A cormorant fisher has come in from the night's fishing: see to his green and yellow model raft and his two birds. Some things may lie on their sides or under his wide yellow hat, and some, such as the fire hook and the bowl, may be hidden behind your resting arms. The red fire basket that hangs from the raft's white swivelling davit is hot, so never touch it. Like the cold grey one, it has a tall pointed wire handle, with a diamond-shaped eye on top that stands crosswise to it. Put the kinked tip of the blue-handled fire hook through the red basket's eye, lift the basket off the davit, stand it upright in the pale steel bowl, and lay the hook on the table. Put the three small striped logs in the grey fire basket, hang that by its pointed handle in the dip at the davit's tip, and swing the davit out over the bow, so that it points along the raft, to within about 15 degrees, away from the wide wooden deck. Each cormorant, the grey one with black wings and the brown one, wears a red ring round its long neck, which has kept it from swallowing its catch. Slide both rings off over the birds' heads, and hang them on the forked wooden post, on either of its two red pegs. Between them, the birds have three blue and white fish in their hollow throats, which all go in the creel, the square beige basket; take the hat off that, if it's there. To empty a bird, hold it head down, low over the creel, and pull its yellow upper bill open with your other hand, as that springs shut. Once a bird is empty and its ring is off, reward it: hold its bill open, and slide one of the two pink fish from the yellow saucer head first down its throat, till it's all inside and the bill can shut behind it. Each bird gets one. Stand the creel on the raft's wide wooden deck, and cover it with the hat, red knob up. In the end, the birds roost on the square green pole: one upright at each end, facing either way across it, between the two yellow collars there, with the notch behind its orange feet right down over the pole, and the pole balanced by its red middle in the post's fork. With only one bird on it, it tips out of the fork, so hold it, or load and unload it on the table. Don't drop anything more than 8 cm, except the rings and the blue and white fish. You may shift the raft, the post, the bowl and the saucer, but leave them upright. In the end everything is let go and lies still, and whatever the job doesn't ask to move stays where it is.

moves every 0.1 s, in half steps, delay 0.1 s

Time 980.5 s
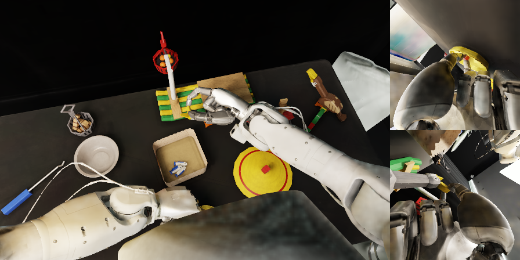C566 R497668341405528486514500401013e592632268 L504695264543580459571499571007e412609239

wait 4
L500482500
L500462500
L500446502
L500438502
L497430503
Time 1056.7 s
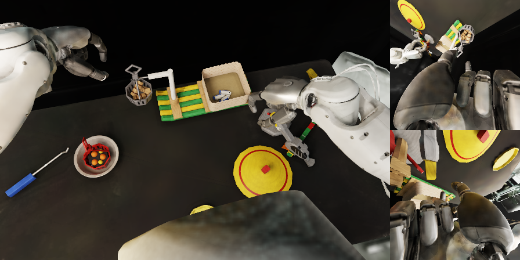C566 R546670332474596494536504407027e621624252 L447630349529595508479498598035e409588241

R540526347495462497500e570430433
R523512399495474497500e540448463
R508504459496490499500e514478487
R501500494
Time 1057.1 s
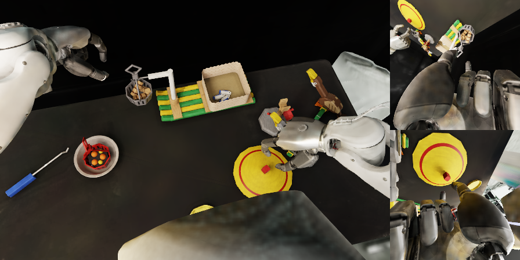C566 R553675306479597486556500417027e634613240 L447630349529595508479498598035e409588241

hold
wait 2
R495526497e496510501
R484578490e484532504
R479588485e480538505
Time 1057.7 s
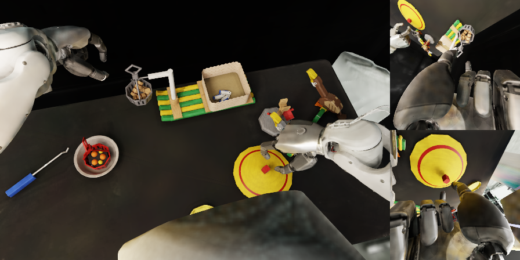C566 R553680305478597486556500417027e633614240 L447630349529595508479498598035e409588241

R488544491e491518502
R498508500
hold
hold
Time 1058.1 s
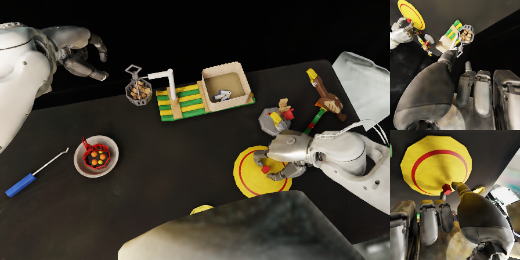C566 R551688303478597486556500417027e631618240 L447630349529595508479498598035e409588241

hold
R500500500500500500471
R500500500500500500471
R500502500500500500488
